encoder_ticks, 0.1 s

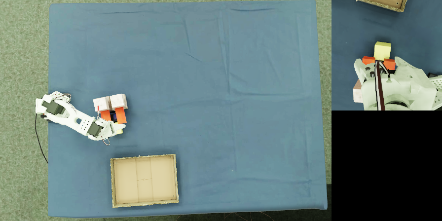R joints 28 -2 -1 91 49, 180 -90 95, 3 -2 -100, -95 -30 -3, 62. Camera 343 -103 1113, 3 8 -100, 100 -2 2
2367,2028,2032,3081,2600,62

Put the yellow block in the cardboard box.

2379,2081,2177,2917,2526,63
